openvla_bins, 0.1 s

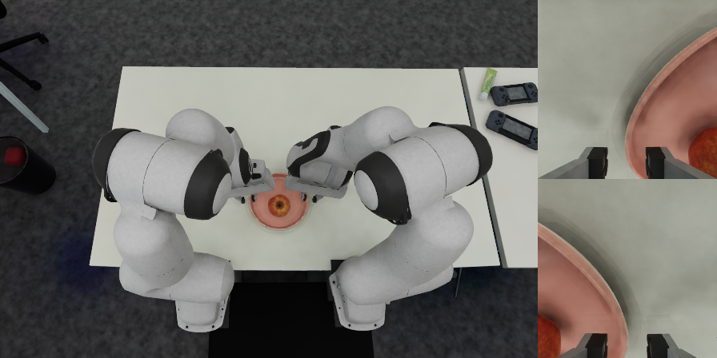R 138 66 1132, -24 72 65, 97 17 17, 27. L -69 68 1123, 22 71 67, 98 -17 -13, 27. Camera 1126, 1 -32 -95

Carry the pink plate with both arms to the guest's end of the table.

128 129 129 128 128 128 92 128 129 129 128 128 128 91
